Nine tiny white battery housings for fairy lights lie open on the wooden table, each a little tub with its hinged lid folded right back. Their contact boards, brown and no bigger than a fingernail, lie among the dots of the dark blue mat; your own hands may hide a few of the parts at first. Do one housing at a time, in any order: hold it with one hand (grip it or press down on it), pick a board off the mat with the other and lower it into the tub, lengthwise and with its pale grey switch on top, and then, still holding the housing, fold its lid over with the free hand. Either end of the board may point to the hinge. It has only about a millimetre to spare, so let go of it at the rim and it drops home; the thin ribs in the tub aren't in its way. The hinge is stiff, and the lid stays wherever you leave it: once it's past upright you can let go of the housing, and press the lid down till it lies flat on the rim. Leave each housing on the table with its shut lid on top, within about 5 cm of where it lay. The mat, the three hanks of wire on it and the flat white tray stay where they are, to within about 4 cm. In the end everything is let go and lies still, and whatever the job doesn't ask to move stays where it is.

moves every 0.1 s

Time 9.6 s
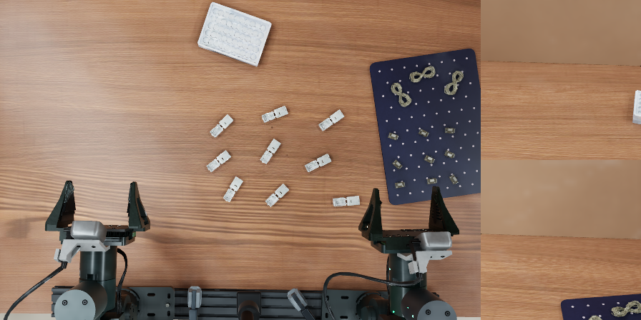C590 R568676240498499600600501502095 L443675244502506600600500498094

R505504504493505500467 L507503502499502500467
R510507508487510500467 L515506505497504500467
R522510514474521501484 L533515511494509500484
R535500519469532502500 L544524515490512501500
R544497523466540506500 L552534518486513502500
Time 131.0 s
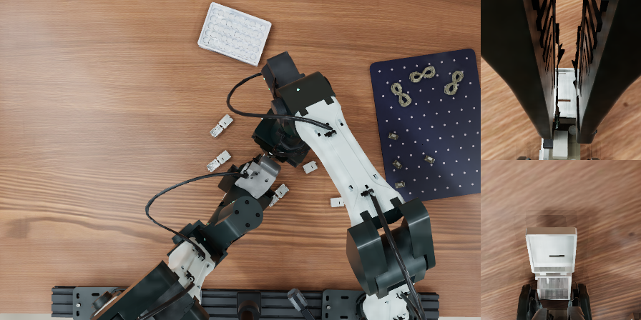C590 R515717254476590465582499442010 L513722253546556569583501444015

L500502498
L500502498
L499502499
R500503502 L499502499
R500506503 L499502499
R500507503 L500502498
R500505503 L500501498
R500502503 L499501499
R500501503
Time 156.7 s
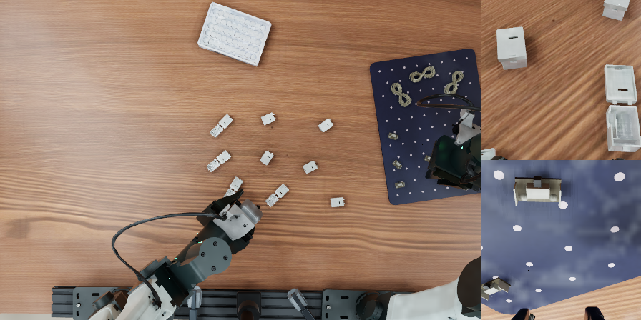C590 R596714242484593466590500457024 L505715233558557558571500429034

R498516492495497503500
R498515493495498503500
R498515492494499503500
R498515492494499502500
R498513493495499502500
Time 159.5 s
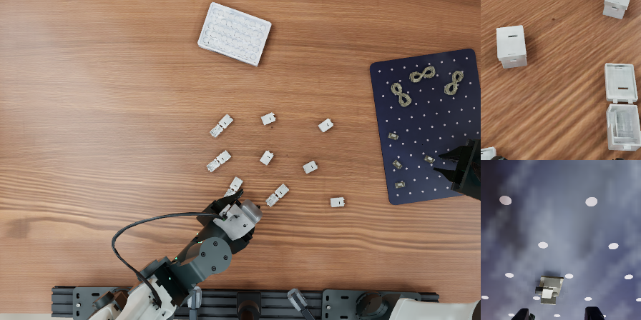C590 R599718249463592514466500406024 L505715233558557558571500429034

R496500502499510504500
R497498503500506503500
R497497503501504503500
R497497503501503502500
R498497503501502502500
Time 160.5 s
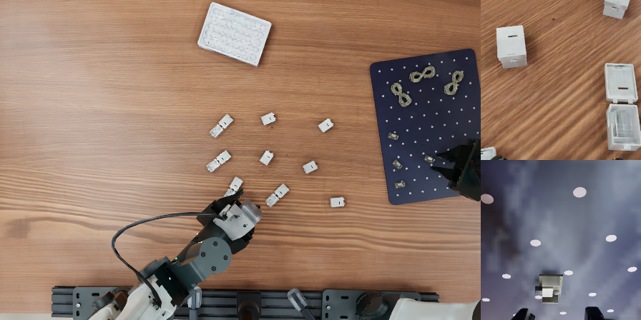C590 R598718250461591516460498409024 L505715233558557558571500429034

R501498501
R501498501
R501498502
R501498502
R501498502
R501498502
R501498502
R501504503501501499500
R502509504
R500512502
R497514497
R495514494497501502500
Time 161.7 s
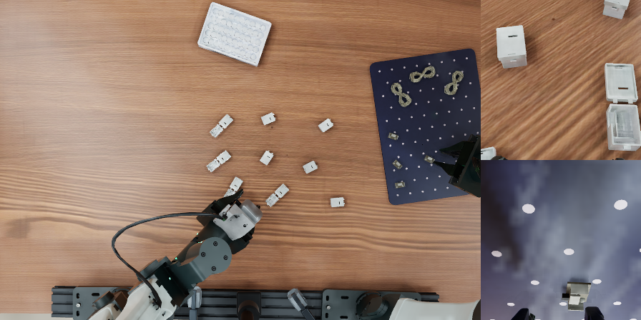C590 R600719252464591519459503409024 L505715233558557558571500429034

R494513493496501503500
R494511492496501503500
R494510493496501503500
R494509493497500502500
R494509493497500502500
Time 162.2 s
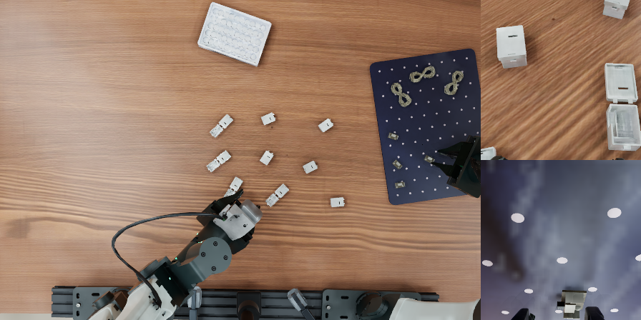C590 R599720251463591519458502409024 L505715233558557558571500429034

R495508494497500502500
R497505497
R499502499
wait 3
R499502499
R500503499
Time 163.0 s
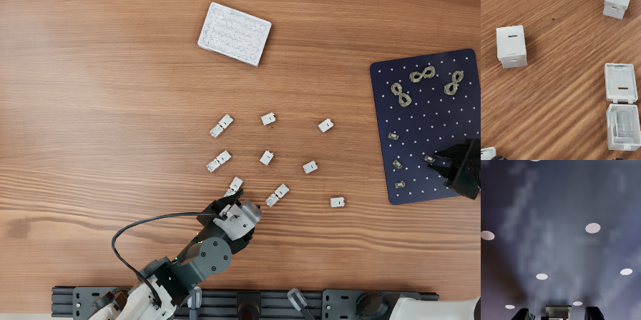C590 R598722250462591517458499409024 L505715233558557558571500429034

R500502500
hold
R500500501501500500484
R501500501501500500484
R501500501500500500493
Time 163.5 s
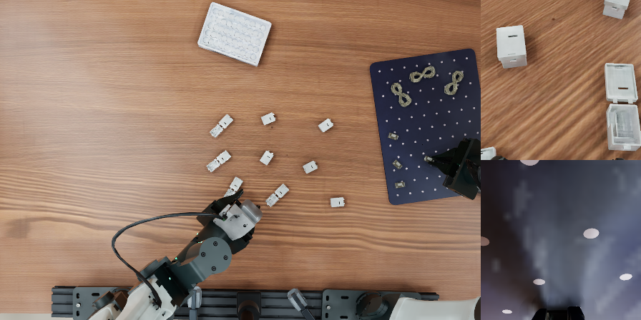C590 R598722250462591517458499409010 L505715233558557558571500429034

hold
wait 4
R500485503502499499500
R499470505503499498500
R485465499503491497500
R473462497505484495500
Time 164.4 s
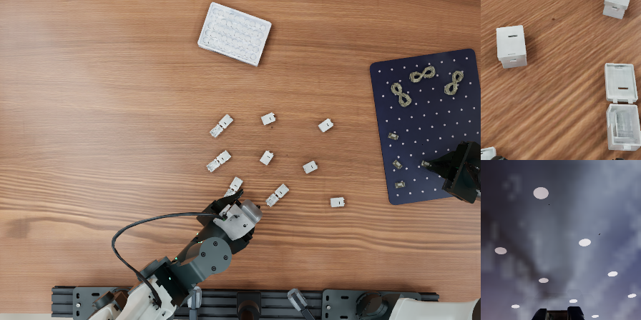C590 R594718248459590512461495408010 L505715233558557558571500429033

R451469492506473494500
R436480484505465495500
R425490476503461497500
R424492474503460498500
R425492474504461498500
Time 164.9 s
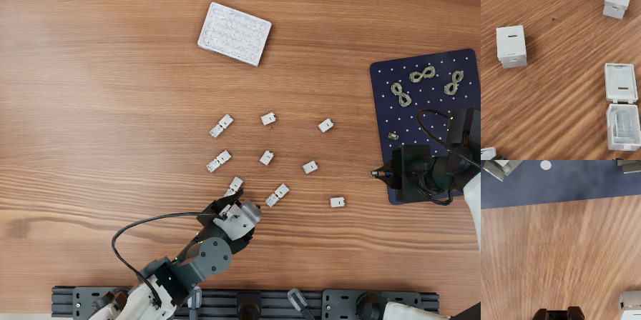C590 R564713243457590495508498400010 L505715233558557558571500429033

R426491474504461498500
R426493474503461499500
R426495475501462500500
R430496477501464500500 L503501491500500501500
R432496483502467500500 L506503482500500502500
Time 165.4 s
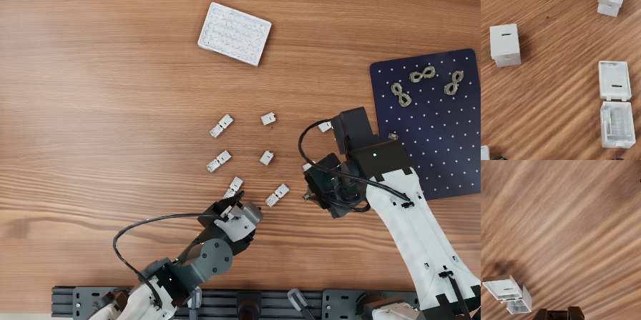C590 R532712233467590472559496419010 L506716231559558557569500428033

R451501492504479501500 L513506486501500501500
R467508498505489501500 L516508496501499499500
R485506503504497501500 L510508503
R494502502 L506501505501497499500
R497498501 L504495506502497497500
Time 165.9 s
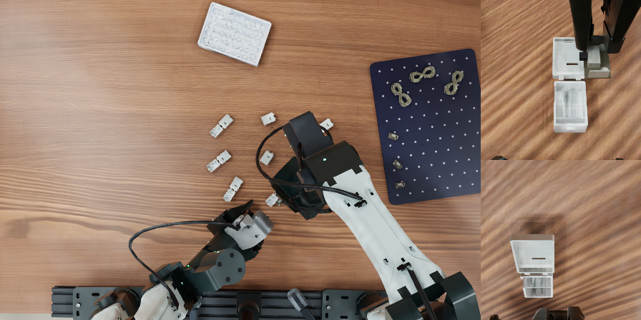C590 R521715232470591470569498428010 L510720227559559555568501426033

R498498501 L504494506502497497500
R498498501 L502496504502498499500
R498498501 L502496504
R498498501 L502496503
R499498501 L502497503
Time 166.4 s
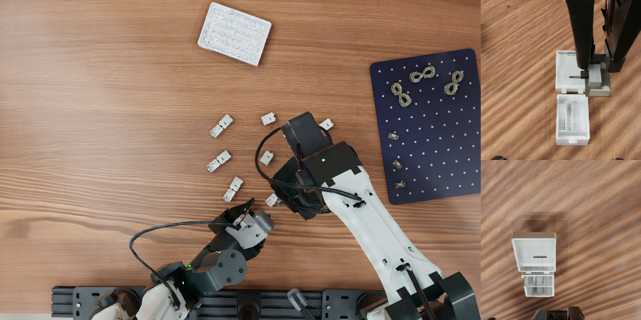C590 R521715231471591470569498428010 L510719228559557557569501428033

R499498501 L501498501
R499498501
R500498501
R500498501
R500498501
R500498501 L505504502
R500498501 L510508504
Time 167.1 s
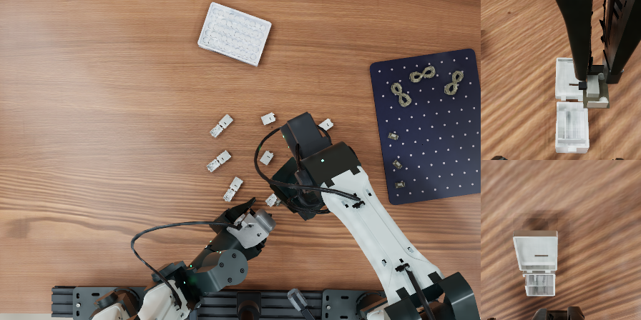C590 R521715231471591470569498428010 L512719229559556558569501428033

R500498501 L512511505
R500498501 L510512505
R500498501 L506508504
L502505502
L500502500
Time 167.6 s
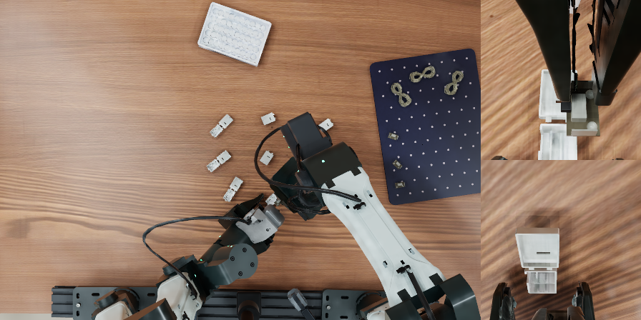C590 R521715231470591470569499428010 L515722230559557557569501428033

L499502500
L499502500
hold
L499502500
hold
hold
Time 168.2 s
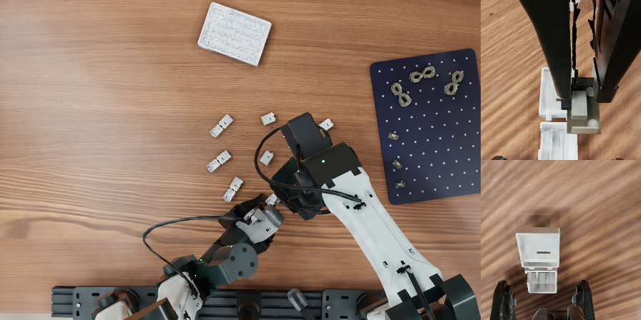C590 R521715231470591470569499428010 L515722230559557557569501428033

hold
R497503500 L500500500499499500474
R494506500 L500500500499499500474
R493508499 L500502500500499499489
R493510496498501499500 L500503500500500500494
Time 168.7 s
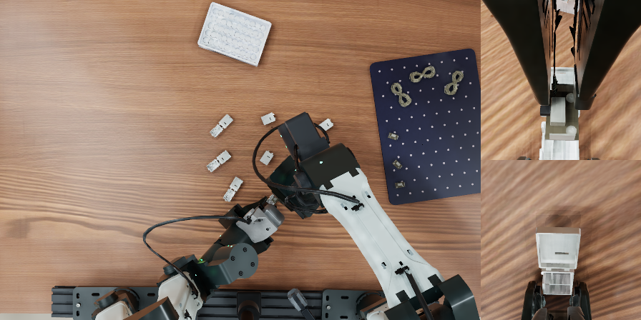C590 R519715233469591473569502428010 L515722231559556558570500428014

R496510495497501499500 L499504499500500501493
R499510494496501498500 L499504499499500501493
R501510493495501498500 L498503499
R501510493496500498500 L498503498
R501510493496500498500 L498503498
R501510493496500498500 L498503498
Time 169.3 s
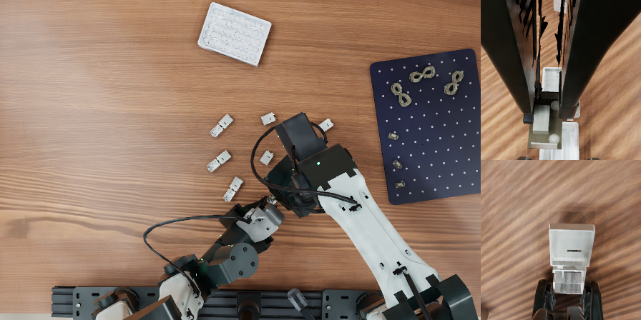C590 R518715233469591474569503428010 L516722231559556558570500428014

R501509493496500498500 L498503498
R501507494497500499500 L498503498
R501504496 L498503498
R501501497 L498503499
R500500498 L498503499
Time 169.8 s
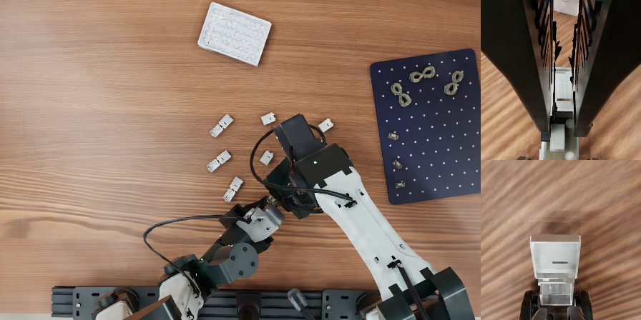C590 R519717232470591471569500428010 L516722231559556558570500429015

L498503499
L499503499
L499503499
R499503501 L499503499
R499506502 L499502499
R499507501 L499502499
R500506500 L499502499
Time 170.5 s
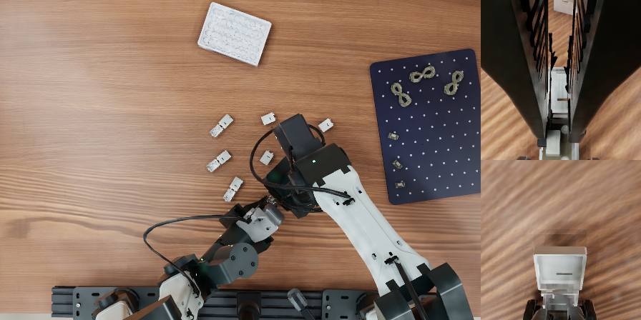C590 R518719232470591471569500427010 L516722231559556558570500429015

R500504500 L499502499
R500503501 L499502499
R500502500 L499502499
L499502499
L499502499
L499502499
L499502499
L499502499
L499502499
L499502499
L499502499
L499502499
L499502499
L499502499
L499502499
R501502500 L499502499
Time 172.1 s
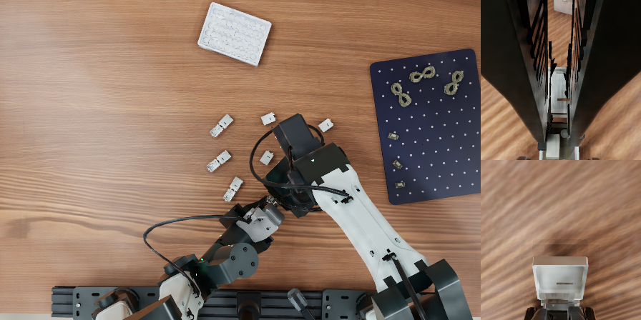C590 R518720232470591471569500427010 L516722231559556558570500429015

R501503500 L499502499
R501503500 L499502499
L499502499
R501501500499500499508 L499502499
R501501500500500499508 L499502499
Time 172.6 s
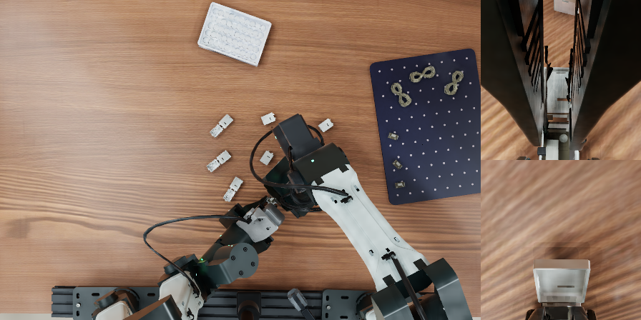C590 R518720232469591471569500427015 L516722231559556558570500429015

R501502501500500499505 L499502499
R502502501 L499502499
R502501501 L499501499
R502501501 L499502499
R506498506500501498500 L499502499
R510494510 L499502499
R516493518501500498492 L499502499
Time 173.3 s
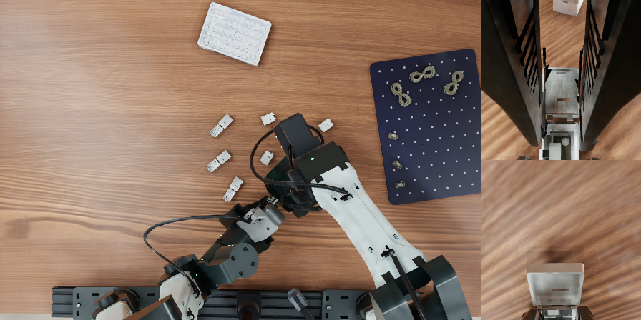C590 R519720232470590469569498427016 L516722231559556558570500428015

R522491527503499499492 L499502499
R527491531504499500493 L497502498
R527492532505498502500 L496502499
R516497524505497503500 L496502499
R508503517505497503500 L496502499
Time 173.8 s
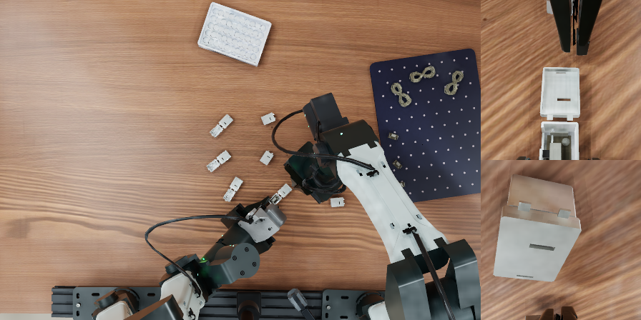C590 R529721238470590468567496426004 L516722230560556557569500428015

R500500500500500500500 L496502498
R500500500500500500500 L496501499
L498500500
R501499502
R501498502
R501498502
R500498502
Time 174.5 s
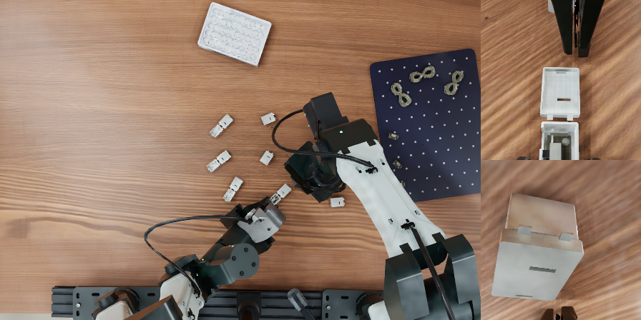C590 R529722238470590467568495426004 L516722230560556557569500428015

R500498502
R500498502
R500498501
R500498501
R496495506502499500500
R493493511503497500500
R492486511504498500500
R492481509504498501500
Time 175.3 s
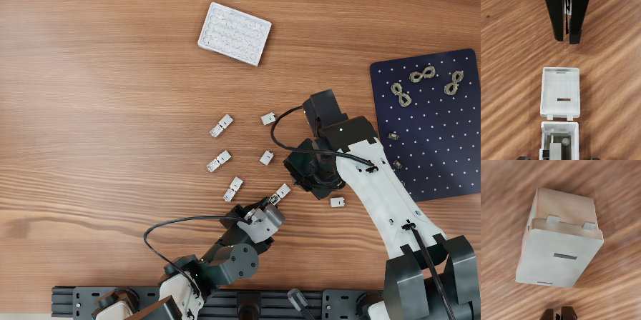C590 R528720240471590468568496427004 L516722230560556557569500428015

R497488504503498501500
R501494506505499502500
R501499508506499502500
R502502506505499502500
R503503502503498502500
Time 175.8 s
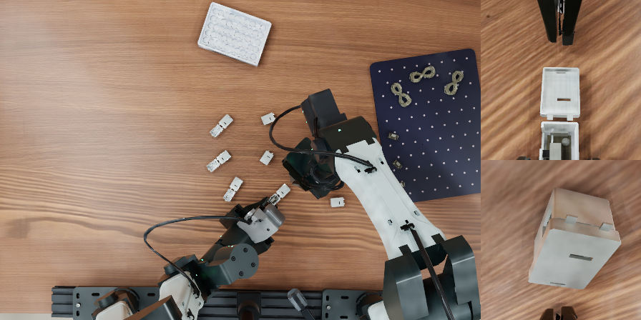C590 R528721240470590469569498427004 L516722230560556557569500428015

R503504500
R497504498
R492504496
R493503496
R495502495
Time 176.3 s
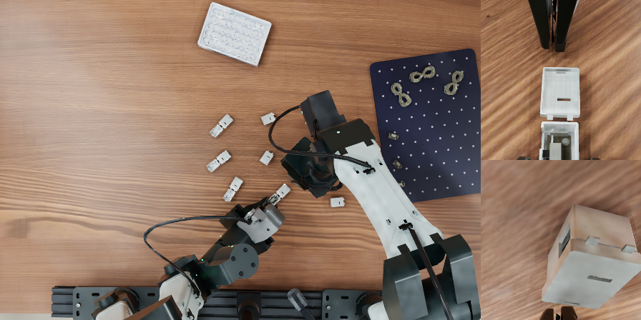C590 R527722241470591472569501428004 L516722230560556557569500428015

R497501495
R498501496
R498501496
R498501496
R498501497
hold
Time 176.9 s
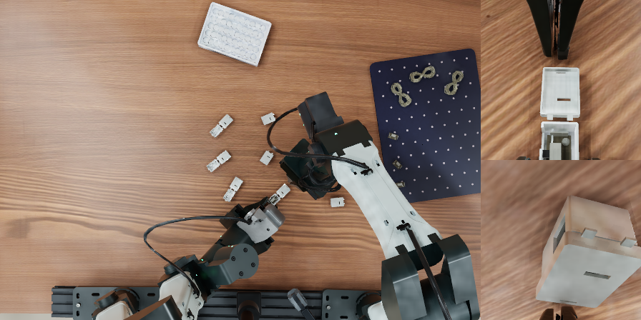C590 R527722240470591471569500428004 L516722230560556557569500428015

hold
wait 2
R496499497501500501500
R492498495502500501500
R491496492
R492495492
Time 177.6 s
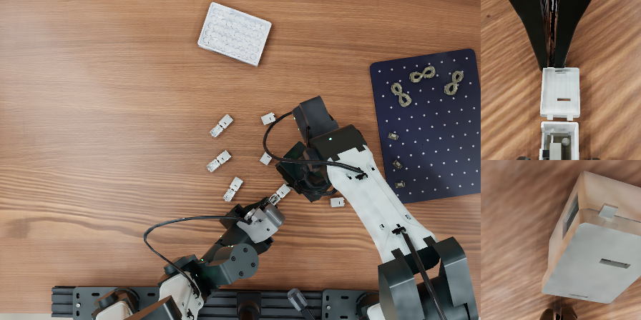C590 R525723239470591472569501428004 L516722230560556557569500428015

R494489493
R493482493
R492477494
R492473494499500503500
R490472495499500504500
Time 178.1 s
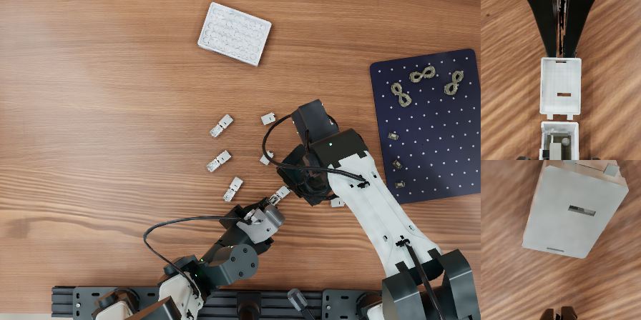C590 R525720237473592471569498428004 L516722230560556557569500428015

R488473497500500505500
R487475504503500505500
R488476507505501504500
R487481506505501504500
R487486503504501504500
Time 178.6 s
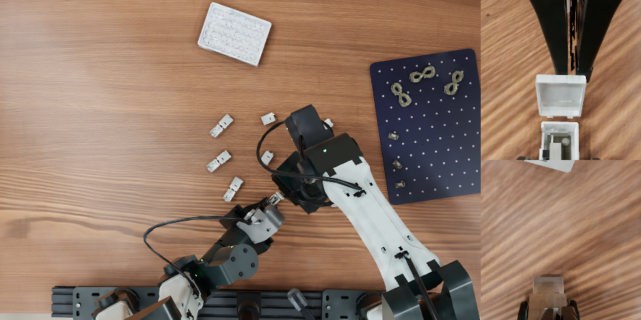C590 R522716234472591469569497428004 L516722230560556557569500428015

R485490499503501504500
R485493495502501503500
R486495492
R488497490
R492495494
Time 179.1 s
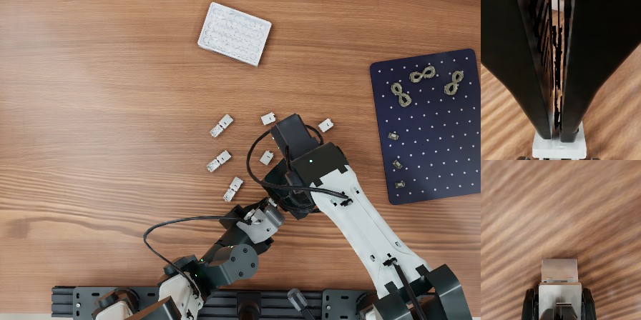C590 R518718231472591469570497428004 L516722230560556557569500428015

R496493498
R497491501
R498491502
R498491502
R498492502
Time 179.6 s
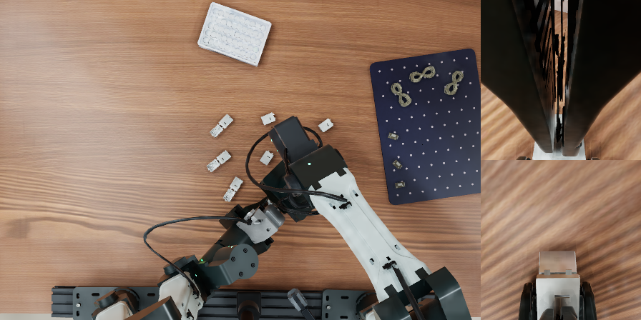C590 R517717230471591470569498428004 L516722230560556557569500428015

R498494502
R499497501
hold
hold
hold
R499499499 L501496500501500499524
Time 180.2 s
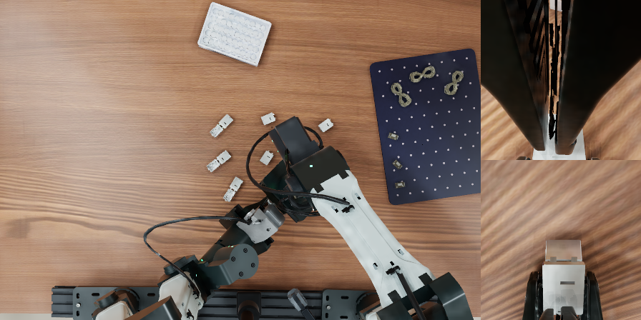C590 R517716231470591471569499428004 L516722230559557557569500428019

R497500497 L502493500501500498524
R497506495498500499500 L502490501501500498515
R498513494497499498500 L501487501
R500518494497499498500 L501483500502500497500
R501523493496500497500 L500479499502500497500
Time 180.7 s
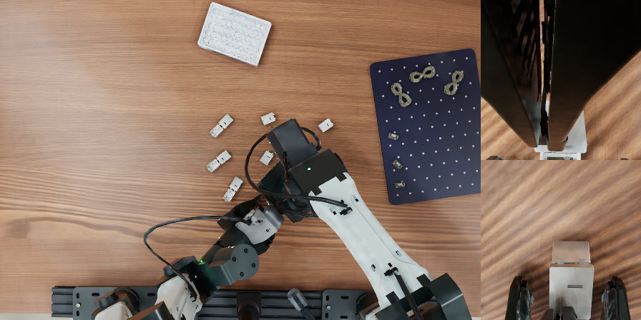C590 R516717230469591472569501427004 L514723229557560556569501428037

R501526492496500497500 L498476496503500496500
R501527492496500497500 L498473494503500494500
R502521492496499497500 L499475496504500493500
R504519491496499496500 L501479497504500494500
R506519491496499495500 L503483499504499494500
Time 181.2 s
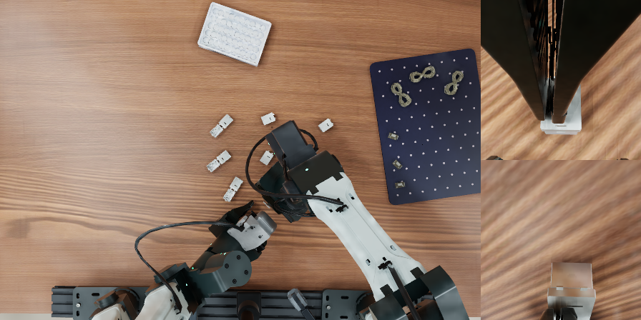C590 R514720230466590472568503427004 L510721226556562555569502427037

R506519491496498494500 L505483502504499494500
R506507499497499494500 L507481504504499493500
R504494506498500495500 L507481505504499493500
R506490507499499496500 L507481505504499493500
R505488510502498498500 L507481504504499493500
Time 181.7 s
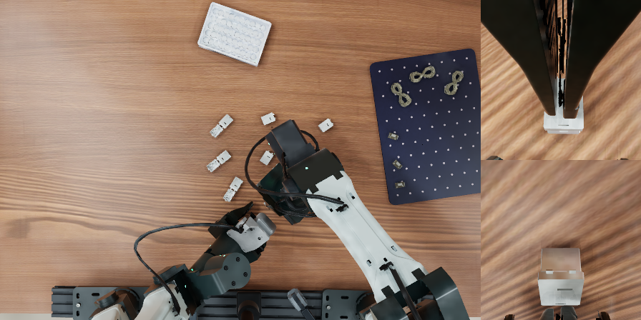C590 R515718229468589468568498427004 L510720226557561556569502427037

R504493509503498498500 L506485504503499494500
R502495511504498499500 L504490502502499496500
R501495513505498500500 L502495501
R500495512505498500500 L502497500
R500495512505498500500
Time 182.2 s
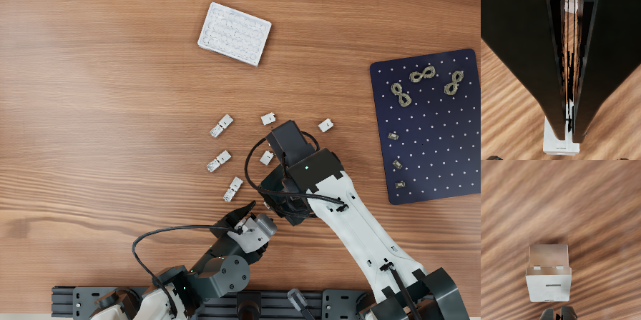C590 R515717228469589468569497427004 L511717227559557557570501428037

R500495512504499500500
R501496510503499500500
R501498506
R501499503
hold
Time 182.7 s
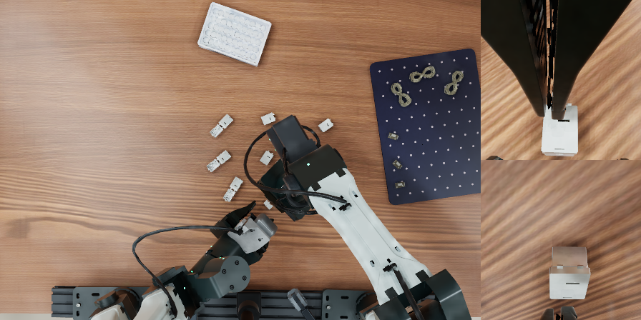C590 R516716231470591470570500428004 L511716227559557557570500428037

hold
hold
hold
R503492501500502500520 L499492504500500499495
R505484502500503500520 L497483508500500499495
R526487515501513500511 L479486522
